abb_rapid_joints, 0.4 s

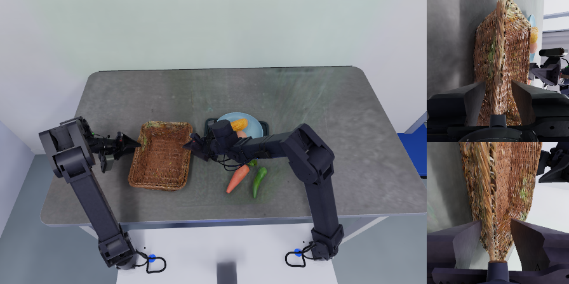R joints 40 124 71 19 -23 66, 363 118 69, 30 83 -48, 5 48 87, 36. L joints 25 126 87 -75 61 -143, 375 309 67, 18 -87 -46, -2 -47 88, 34. Camera -163 44 877, 56 -2 -83, -4 -100 0
T_ROB_R: MoveAbsJ [40.5,124.1,70.6,18.9,-22.8,65.6], vmax, fine, tool0;
T_ROB_R: g_MoveTo 36.2;
T_ROB_L: MoveAbsJ [24.8,126.5,86.6,-74.6,61.1,-143.4], vmax, fine, tool0;
T_ROB_L: g_MoveTo 34.1;

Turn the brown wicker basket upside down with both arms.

T_ROB_R: MoveAbsJ [40.3,124.4,70.5,19.6,-23.3,65.5], vmax, fine, tool0;
T_ROB_R: g_MoveTo 22.5;
T_ROB_L: MoveAbsJ [24.7,126.4,86.1,-73.6,61.5,-143.7], vmax, fine, tool0;
T_ROB_L: g_MoveTo 20.8;
